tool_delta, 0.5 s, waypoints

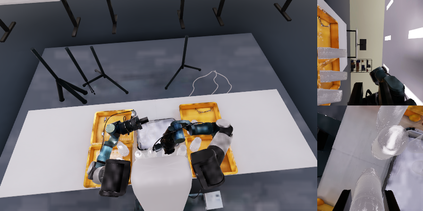R 14 1130 337, -30 94 -15, -42 1 91, 45. L -110 1036 516, 94 -10 33, -11 -99 2, 22. Camera 1334, -2 85 52, 100 2 0

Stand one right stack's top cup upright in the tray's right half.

R531503410501500504497 L500508500500500500499
